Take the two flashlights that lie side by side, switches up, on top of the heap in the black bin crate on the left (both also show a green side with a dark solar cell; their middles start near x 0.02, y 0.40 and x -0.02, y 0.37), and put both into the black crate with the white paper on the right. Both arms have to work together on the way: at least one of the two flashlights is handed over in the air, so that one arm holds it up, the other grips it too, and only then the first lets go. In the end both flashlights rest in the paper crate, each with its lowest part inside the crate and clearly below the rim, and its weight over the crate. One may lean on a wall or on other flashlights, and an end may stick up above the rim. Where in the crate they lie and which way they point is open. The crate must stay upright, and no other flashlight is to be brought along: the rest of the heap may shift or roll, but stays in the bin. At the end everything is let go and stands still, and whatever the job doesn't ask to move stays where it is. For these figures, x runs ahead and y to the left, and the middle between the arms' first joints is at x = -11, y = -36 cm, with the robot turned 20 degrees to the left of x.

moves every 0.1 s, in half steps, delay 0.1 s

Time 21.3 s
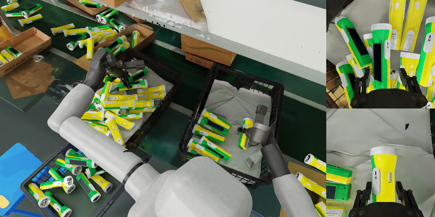C557 R609744370521586547592499460048e611687260 L458728441527591531521526406057e417663344

R495544498 L527564533485500494500
R491530500 L515562523493498499500
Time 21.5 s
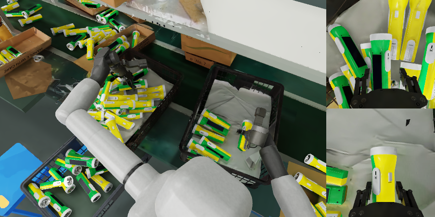C557 R609750369521586546592499460048e610689260 L463735446531592525521519404057e424660352

R492514502501498502515 L510550513
R494506501501498502515 L508540510
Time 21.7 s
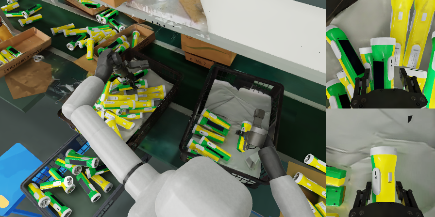C557 R609751369520586546592500460049e610689260 L464739447532592524522518404057e427660354

R496502500500498500513 L504530507e523486517
R497504499 L504526507e523484517
